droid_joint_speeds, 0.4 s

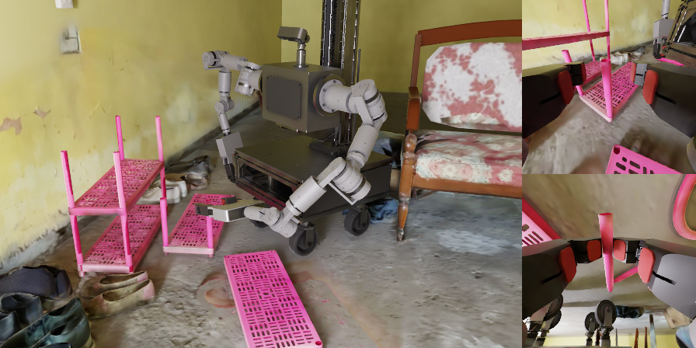R joints 24 8 -113 -89 163 21 -1, -55 -600 79, -13 26 -96, -91 -42 1, 3. L joints 33 68 24 -49 -13 -55 -40, 424 -43 254, 0 -96 -26, -100 2 -9, 106. Camera 1239 1547 1042, -52 -78 -34, -83 56 0

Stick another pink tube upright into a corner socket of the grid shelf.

[0.02, -0.08, 0.04, 0.12, -0.05, 0.15, -0.01, 1.00, 0.00, 0.00, 0.00, 0.00, 0.00, 0.00, 0.00, 0.00]
